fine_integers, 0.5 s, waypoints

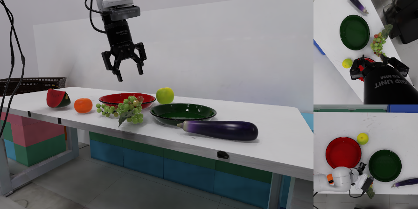R 437 -26 144, 25 -7 -97, -97 6 -25, 73. Camera 99 -639 203, 57 79 -22, 81 -59 0
43740,-2584,14375,-20354,21910,-3351,7280

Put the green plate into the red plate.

46896,-2376,11470,-13263,25795,-6845,7432
